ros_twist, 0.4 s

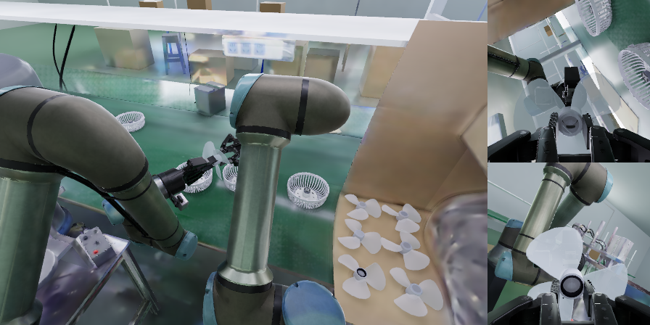R 504 -135 213, -47 88 0, 79 43 43, 29. L 482 -100 218, 47 -88 0, 38 21 -90, 30. Camera -135 -69 700, 77 -17 -62, -22 -97 0

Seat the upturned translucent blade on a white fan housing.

right_twist: {linear: {x: 0.000, y: 0.000, z: 0.000}, angular: {x: 0.00, y: 0.00, z: 0.00}}
right_gripper: {position: 0.053}
left_twist: {linear: {x: 0.000, y: 0.000, z: 0.000}, angular: {x: 0.00, y: 0.00, z: 0.00}}
left_gripper: {position: 0.000}
